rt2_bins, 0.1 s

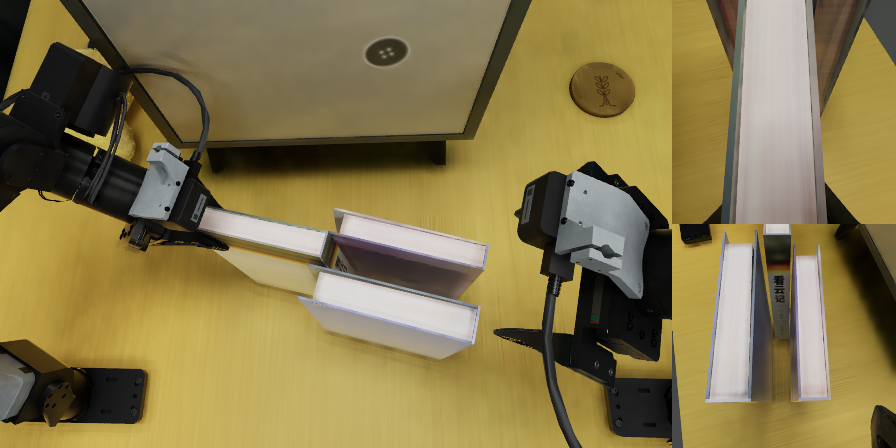R 99 -118 316, 17 67 -72, 97 -24 0, 97. L 171 163 201, -19 -76 -62, -97 25 0, 27. Camera 3 7 713, 33 6 -94, 2 -100 -5

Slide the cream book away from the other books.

0 127 127 128 128 128 129 0 129 135 130 129 128 132 255
